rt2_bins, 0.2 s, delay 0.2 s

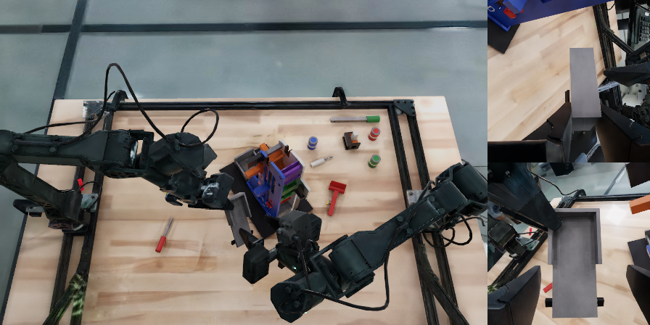R -87 -7 272, 63 67 -39, 53 -74 -42, 63. L -47 55 282, -20 -71 -67, -29 -61 74, 17. Camera -310 11 1041, 43 1 -90, 0 -100 -1

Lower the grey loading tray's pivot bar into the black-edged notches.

0 132 120 129 123 135 132 51 128 128 128 128 128 128 255
